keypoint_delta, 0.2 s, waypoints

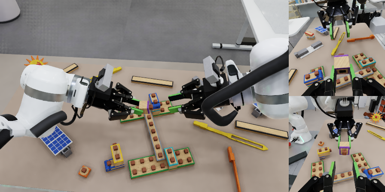R 89 534 408, -92 40 6, 7 -1 100, 42. L -18 566 417, 93 36 -6, -7 1 -100, 31. Camera 738, 0 77 64, 100 0 0

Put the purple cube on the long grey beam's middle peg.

R491501502498497495499497504 L500500500503499530498499468
